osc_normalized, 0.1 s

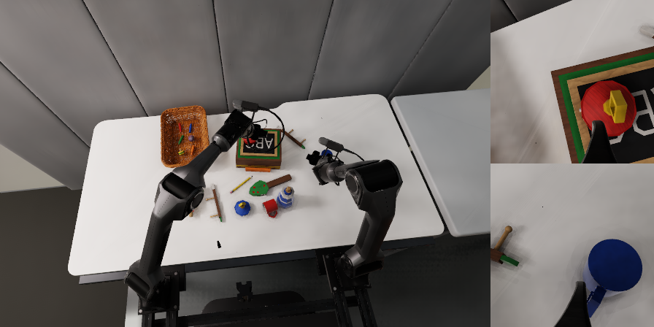R 395 -325 58, 60 -37 -71, -53 -85 0, 65. L 481 -31 164, 47 -18 -86, -35 -94 0, 39. Camera -80 21 982, 47 -3 -88, -9 -100 -1

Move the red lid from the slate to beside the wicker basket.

[0.001, 0.001, -0.003, 0.000, 0.000, 0.000, -0.32, 0.000, 0.000, 0.000, 0.000, 0.000, 0.000, 0.23]
